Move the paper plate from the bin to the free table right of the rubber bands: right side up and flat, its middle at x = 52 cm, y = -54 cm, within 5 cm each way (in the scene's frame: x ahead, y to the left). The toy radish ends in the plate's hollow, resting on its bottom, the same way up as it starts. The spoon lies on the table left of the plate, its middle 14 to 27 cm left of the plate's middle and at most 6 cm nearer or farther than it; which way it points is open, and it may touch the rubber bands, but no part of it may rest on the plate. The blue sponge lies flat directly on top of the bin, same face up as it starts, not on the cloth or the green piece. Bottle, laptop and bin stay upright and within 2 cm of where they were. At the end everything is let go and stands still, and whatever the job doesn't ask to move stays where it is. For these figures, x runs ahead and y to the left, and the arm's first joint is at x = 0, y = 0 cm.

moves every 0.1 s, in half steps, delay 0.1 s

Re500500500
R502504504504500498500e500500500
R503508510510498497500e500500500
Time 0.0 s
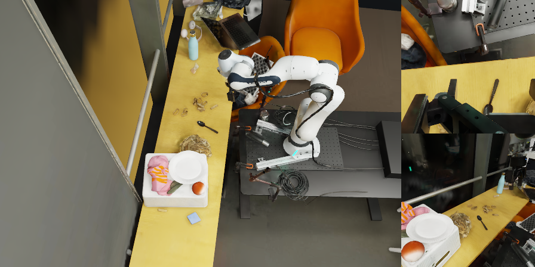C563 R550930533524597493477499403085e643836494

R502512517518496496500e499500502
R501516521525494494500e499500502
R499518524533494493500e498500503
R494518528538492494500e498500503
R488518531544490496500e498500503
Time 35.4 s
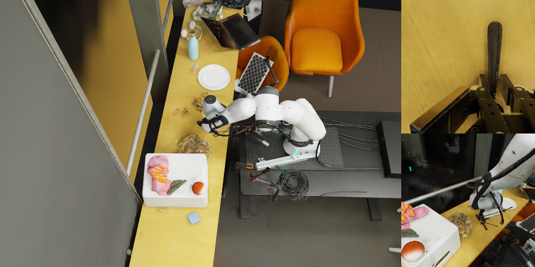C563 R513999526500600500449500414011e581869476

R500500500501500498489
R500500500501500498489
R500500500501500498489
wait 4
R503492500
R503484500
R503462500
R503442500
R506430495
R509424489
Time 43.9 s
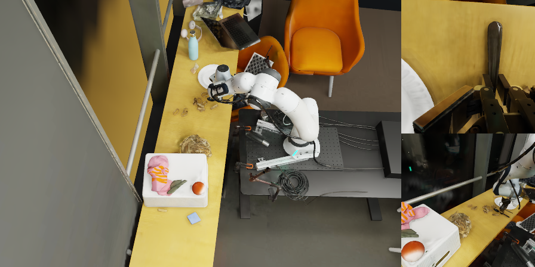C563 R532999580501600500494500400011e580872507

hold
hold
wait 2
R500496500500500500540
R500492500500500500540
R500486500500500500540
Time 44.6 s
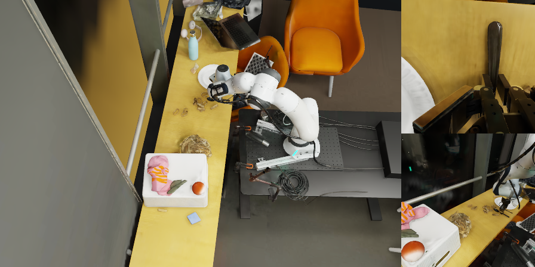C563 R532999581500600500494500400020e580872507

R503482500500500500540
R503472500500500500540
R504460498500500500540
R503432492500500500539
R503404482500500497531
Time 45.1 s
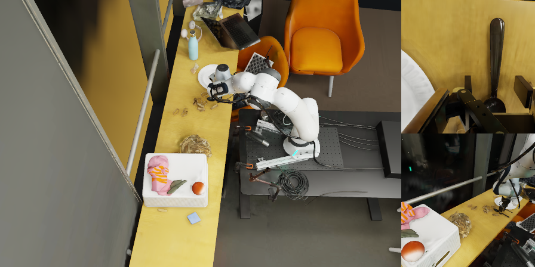C563 R531999582499600501494501400058e581871506

R497378452496486492522
R491362420491476485514
R482364380489462479506
R476372355487454475500
R471384344485446471500
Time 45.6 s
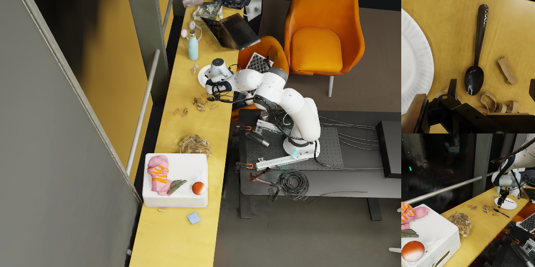C563 R524991571505600499513498401084e587861499

R470392346486444469500
R473400355488440466500
R475404359488436466500
R476414358489434469500
R477418353489434471500
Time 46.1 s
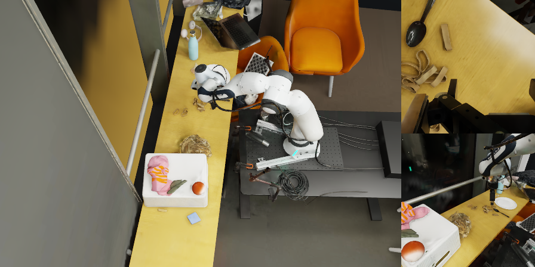C563 R515974542523597495549483415084e592856491

R478426349483442489500
R480432346478448503500
R487436343472456514500
R495438337467460517500
R501446329464464520500
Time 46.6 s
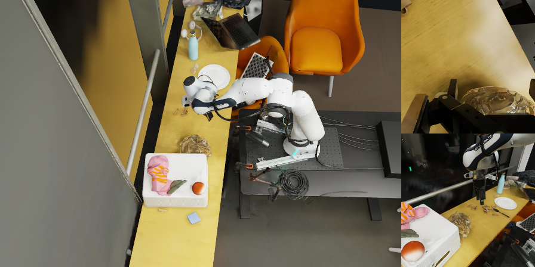C563 R505964512523597490576476440084e596853486

R504454324464466520500
R504464321466466522500
R504472321466466522500
R506476322467466523500
R504480324466464524500
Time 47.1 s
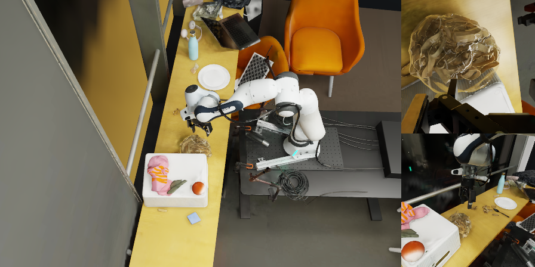C563 R501957478513595471591477465084e602849483

R505480327466464524500
R505480327465462526500
R503480333466464524500
R502480337466464524500
R503484356471468521500
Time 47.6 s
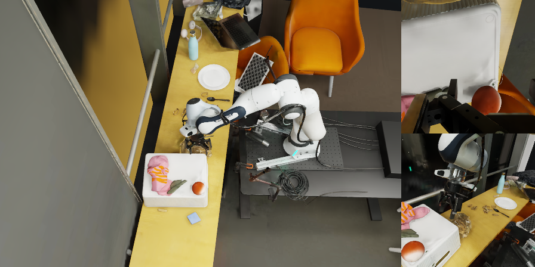C563 R498952444507587451599488492084e603848480

R499490370475470519500
R497496396481476515500
R493498414485480513500
R494502440490486510500
R496504456494490505500
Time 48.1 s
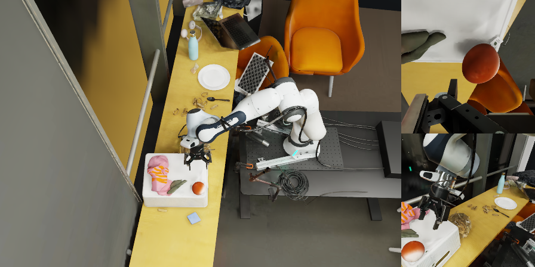C563 R497950424506580440600499508084e602849477

R500504474498494503500
R501506486
R503506492
R505506494
R505506494
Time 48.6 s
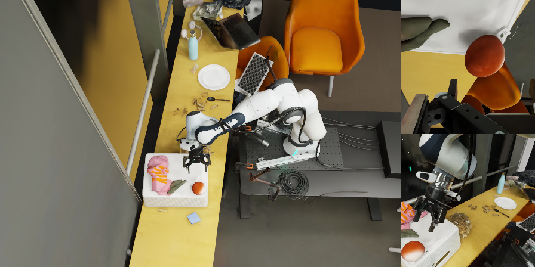C563 R496949421505579438599501510084e601850476

R505506494
R505506494
R502504497
hold
hold
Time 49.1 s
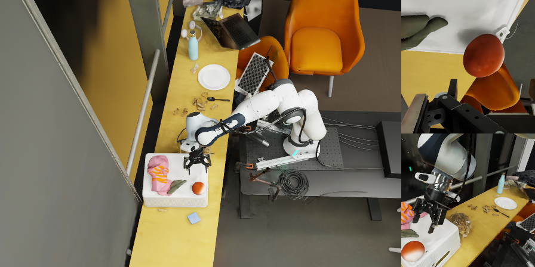C563 R497950420506579439599501511084e601850476

R499500504
R499500504
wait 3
R501508496
R502516491
R501540476
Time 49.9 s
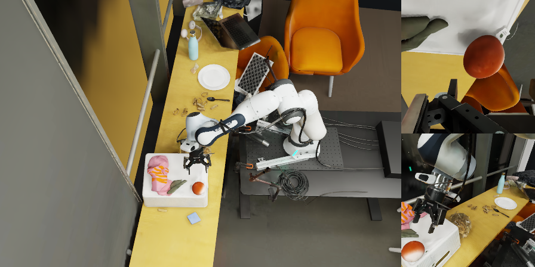C563 R497951420506579439599501511084e601851475

R501560463
R501570456
R504572452
R503566454
R502556458
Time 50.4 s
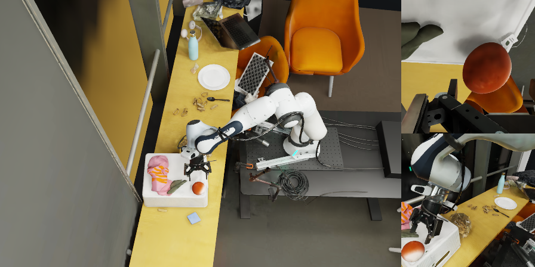C563 R498962413506579440600500510084e597854471

R499548462
R499544462
R499536469
R498528473
R498516483
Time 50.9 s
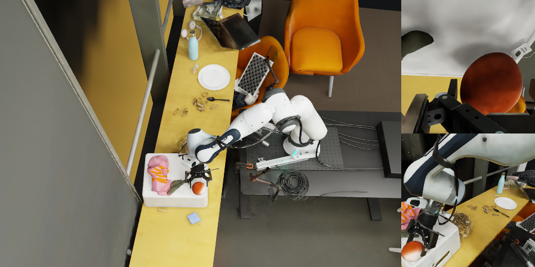C563 R498971407507580440599499510084e594858468

R497504490
R496498495
R497496498
R498496496
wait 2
R500498497497498500460
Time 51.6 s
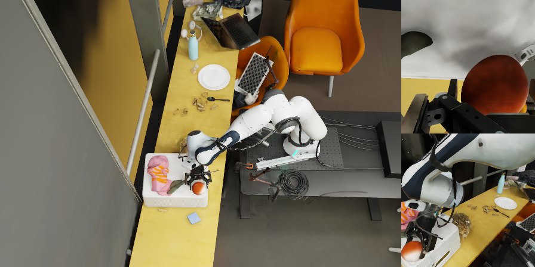C563 R498972406506580440599500510084e593859467

R500498497497498500460
R500498497497498500460
R501498498497498500460
R501500498497498500460
R501500498497498500460
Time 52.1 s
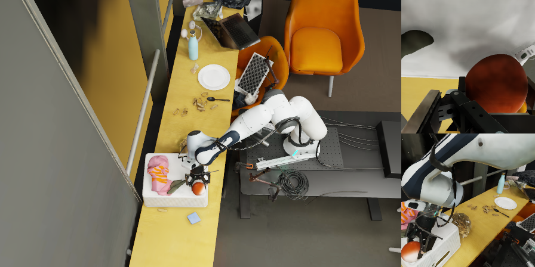C563 R498972406506580440599500510066e593859467

R501500498497498500460
hold
hold
hold
hold
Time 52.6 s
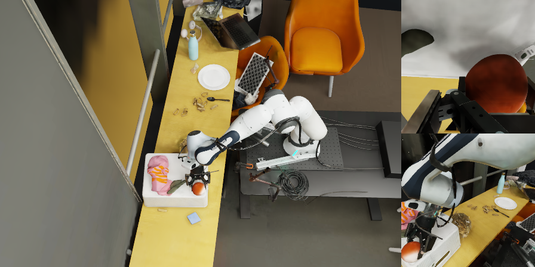C563 R498972406506579439599500511066e593859467

R500490503
R501480506
R501452511
R504426518
R509410522
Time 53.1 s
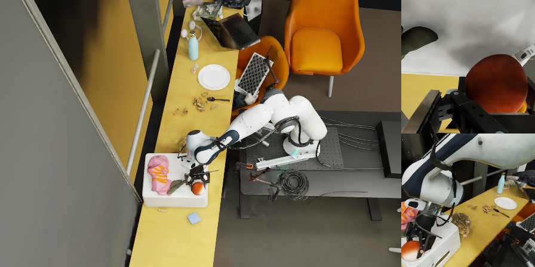C563 R496969406505578438599502511066e594858468

R514404528
R518422526
R520442523505502494490
R521468519505502494490
R522484517505502494490
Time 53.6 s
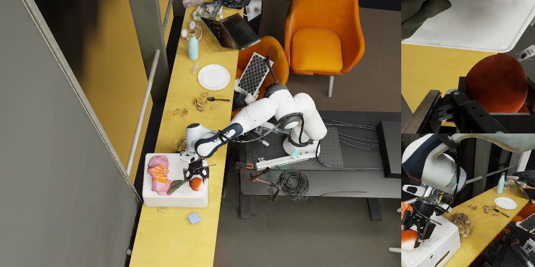C563 R495956407504577437599503511066e597854471

R522492517505500494490
R522494517506500492490
R521494516506500495490
R521494516506502495490
R519492515506502495490
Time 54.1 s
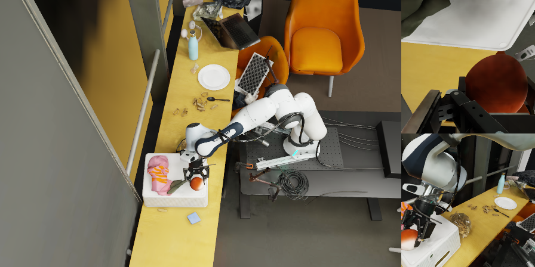C563 R496956408505577437599503512066e598854471

R519492515506502495490
R519492515506502495490
R519492515506502495490
R519492515506502495490
R519492512504502495490
R517492508
R512496504
R509500502
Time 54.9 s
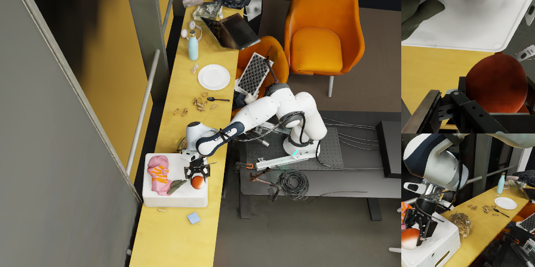C563 R497955409506579438599501510066e599853472

R507502500
R506502499
R504500498
R504500498
hold
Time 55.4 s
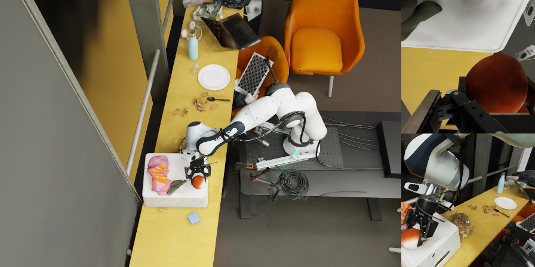C563 R498956409506579439599501510066e599853472

hold
hold
hold
hold
hold
hold
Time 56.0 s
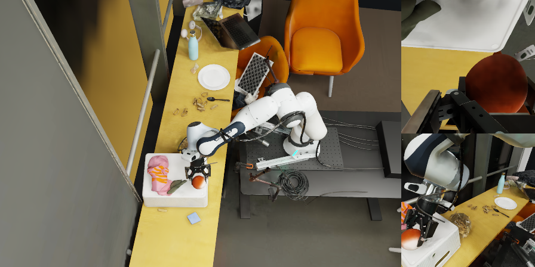C563 R498956409506579439599500511066e600852472

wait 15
R499498512501504498490
R500498523504508498490
R501498554508520493490
R505496582513532490490
R506496623518548486490
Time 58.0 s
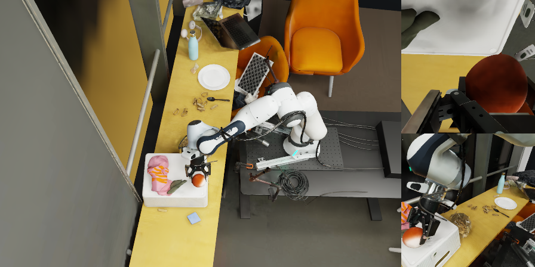C563 R498956415505580441600496503066e601851473

R507494652522560484490
R512492671525568481490
R515490681527574481490
R516490682527576481490
R516490679527576481490
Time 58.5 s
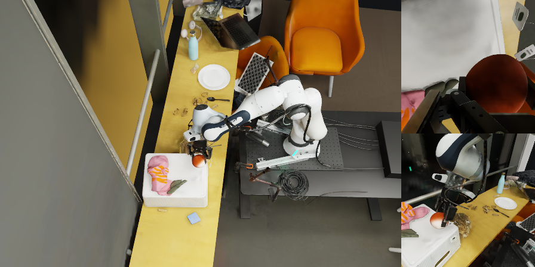C563 R499955448495590456591486462066e609845480

R514490675527576481490
R511492675527576481490
R507494675527576481490
R503494676527576481490
R500498677527576481490
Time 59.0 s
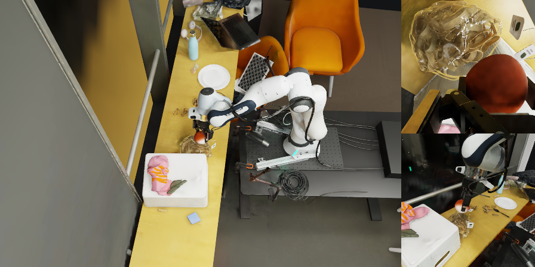C563 R502954484493597477560485421066e615842487

R499502678529576479490
R498508680527576478490
R491514682528576476490
R483522676528576486490
R475530670529574495490
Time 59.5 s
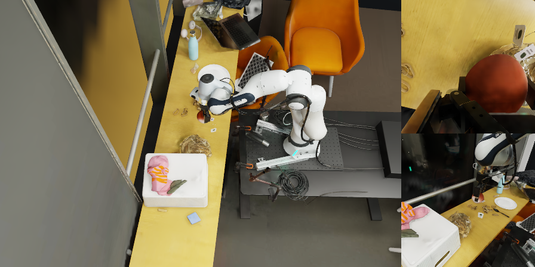C563 R506955518499600494513495401066e613843489

R472538660531574506490
R469540655531574516490
R468544652533574523490
R474548652532574524490
R478554650532574527490
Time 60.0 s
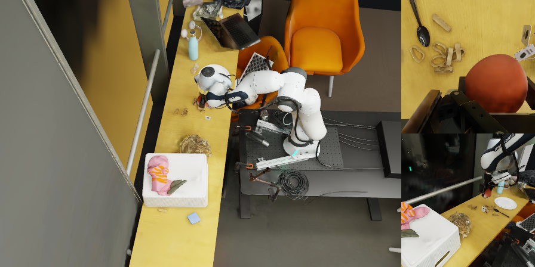C563 R504961547493599513465510407066e604847488

R478556650532574527490
R475562650532574527490
R472564650530574526490
R470568654532574527490
R466566658533574526490
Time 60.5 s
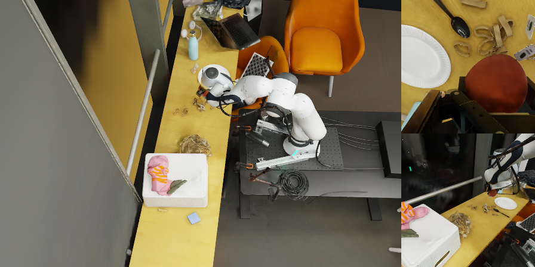C563 R505970573490594533424514437066e592857485

R465568663533574526490
R464570664535574527490
R470574666536572525490
R477576664534570524490
R491576652530556520490
